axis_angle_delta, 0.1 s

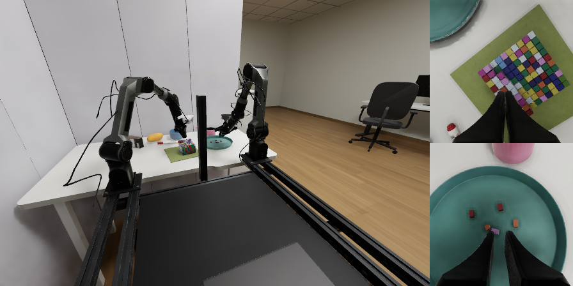R 320 -253 69, 64 17 -75, 15 -98 -10, 12. L 308 -1 99, -9 -23 -97, -88 48 -4, 0. Camera -613 165 442, 85 -34 -39, -37 -93 0

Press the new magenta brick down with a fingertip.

right position: 0.1 -0.7 -1.4; rotation: -0.59 -0.73 -0.36 2.6; gripper: 1.1
left position: -0.3 -0.4 -0.1; rotation: -0.21 0.83 -0.51 0.9
